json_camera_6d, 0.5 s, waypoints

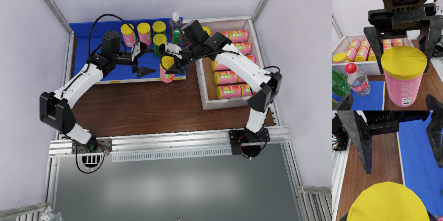R 7 -194 863, -74 26 62, -2 -93 37, 69. L -56 -214 864, 96 2 28, 6 96 -26, 92. Camera 1031, -1 -32 -95
{"right": {"position": [0.007, -0.194, 0.863], "rotation": [-0.672, -0.260, -0.693, -0.019, -0.930, 0.367], "gripper": 0.069}, "left": {"position": [-0.056, -0.214, 0.864], "rotation": [0.279, -0.263, -0.923, 0.057, 0.965, -0.258], "gripper": 0.092}}

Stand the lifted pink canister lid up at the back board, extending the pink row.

{"right": {"position": [0.009, -0.204, 0.835], "rotation": [-0.624, -0.243, -0.743, -0.006, -0.949, 0.316], "gripper": 0.058}, "left": {"position": [-0.055, -0.198, 0.867], "rotation": [0.294, -0.305, -0.906, 0.008, 0.948, -0.317], "gripper": 0.093}}
